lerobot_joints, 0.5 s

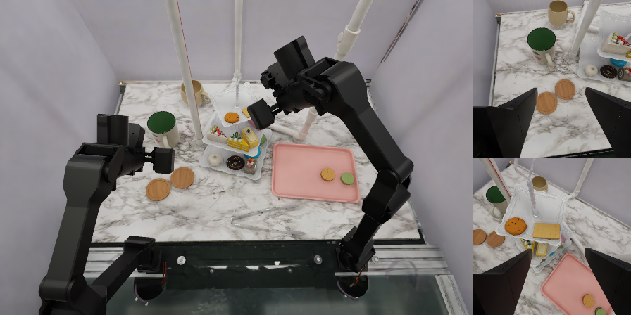R joints 39 103 128 -78 6 2, 340 -58 341, 53 29 -80, 55 -83 7, 68. L joints -6 55 68 -65 0 0, 239 280 256, 60 -6 -79, -11 -99 0, 62. Camera -106 44 850, 49 -1 -87, -1 -100 0
{"right_j1.pos": 38.7, "right_j2.pos": 103.4, "right_j3.pos": 128.2, "right_j4.pos": -78.1, "right_j5.pos": 6.1, "right_j6.pos": 1.7, "right_grip.pos": 80, "left_j1.pos": -5.6, "left_j2.pos": 55.1, "left_j3.pos": 67.8, "left_j4.pos": -65.1, "left_j5.pos": 0.3, "left_j6.pos": 0.4, "left_grip.pos": 72}

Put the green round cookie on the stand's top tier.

{"right_j1.pos": 24.3, "right_j2.pos": 92.2, "right_j3.pos": 101.8, "right_j4.pos": -77.4, "right_j5.pos": -1.5, "right_j6.pos": -33.6, "right_grip.pos": 80, "left_j1.pos": -5.6, "left_j2.pos": 55.1, "left_j3.pos": 67.8, "left_j4.pos": -65.1, "left_j5.pos": 0.3, "left_j6.pos": 0.4, "left_grip.pos": 72}
